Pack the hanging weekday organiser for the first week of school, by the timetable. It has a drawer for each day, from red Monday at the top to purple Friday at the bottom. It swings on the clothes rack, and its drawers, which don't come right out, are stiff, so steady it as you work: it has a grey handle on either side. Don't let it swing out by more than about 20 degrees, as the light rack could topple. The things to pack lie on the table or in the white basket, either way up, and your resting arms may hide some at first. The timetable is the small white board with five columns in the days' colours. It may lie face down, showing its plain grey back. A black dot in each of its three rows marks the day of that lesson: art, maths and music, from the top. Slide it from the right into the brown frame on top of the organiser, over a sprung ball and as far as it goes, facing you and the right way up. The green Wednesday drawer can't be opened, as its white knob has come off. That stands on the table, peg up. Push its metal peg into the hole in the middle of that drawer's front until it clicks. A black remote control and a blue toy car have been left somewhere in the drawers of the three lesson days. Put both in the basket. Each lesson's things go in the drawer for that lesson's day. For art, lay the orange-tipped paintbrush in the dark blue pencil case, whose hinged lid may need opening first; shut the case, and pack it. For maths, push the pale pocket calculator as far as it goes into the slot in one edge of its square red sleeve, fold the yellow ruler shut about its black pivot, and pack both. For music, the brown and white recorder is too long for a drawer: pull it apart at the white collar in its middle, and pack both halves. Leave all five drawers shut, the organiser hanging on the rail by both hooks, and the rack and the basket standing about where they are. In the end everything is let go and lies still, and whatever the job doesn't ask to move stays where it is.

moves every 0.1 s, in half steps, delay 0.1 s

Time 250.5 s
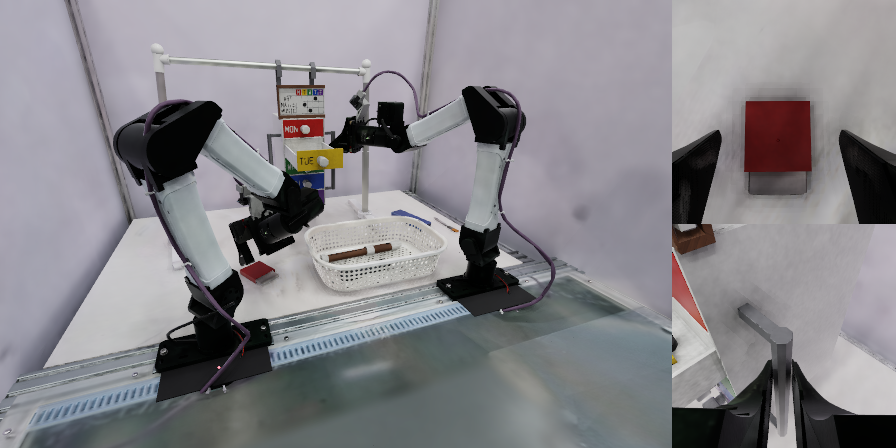C524 R494547501411500546546500589012 L446602428437552558567498574089

L494500498
L497500497
L497500497
L498500496
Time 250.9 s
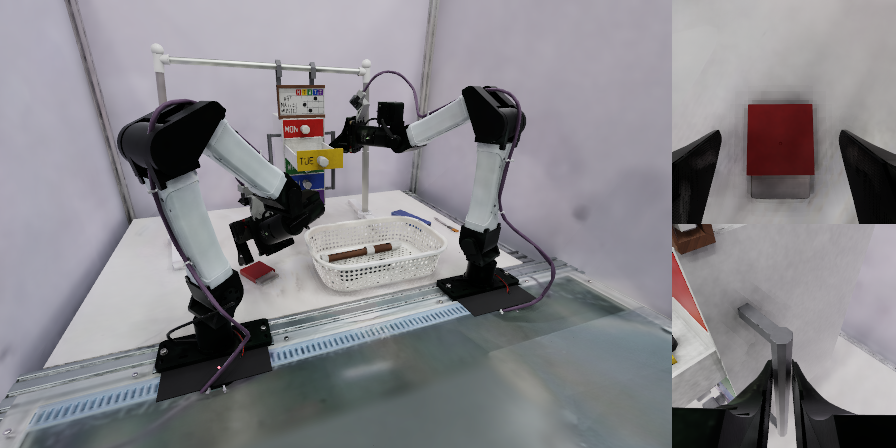C524 R494547501411500546546500589012 L446602428436550558567500574089

hold
hold
hold
hold
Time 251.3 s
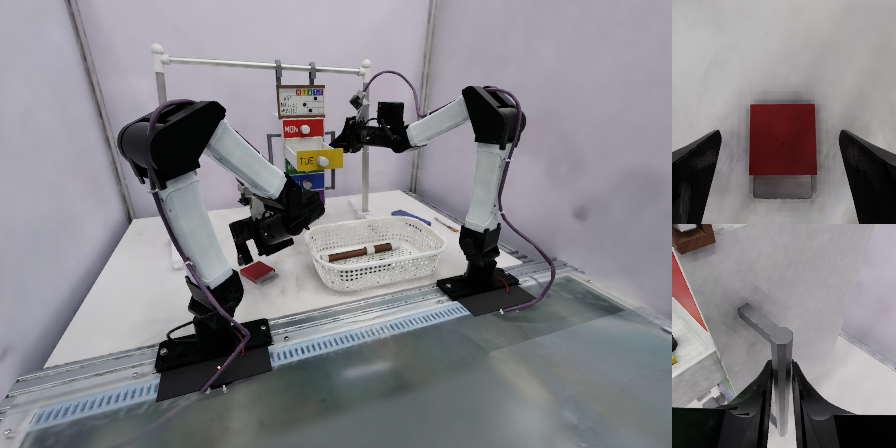C524 R494547501411500546546500589012 L446602427436550558567501574089

hold
L502516501
L503530503
L502530501
L503532505
L507526511505500494500
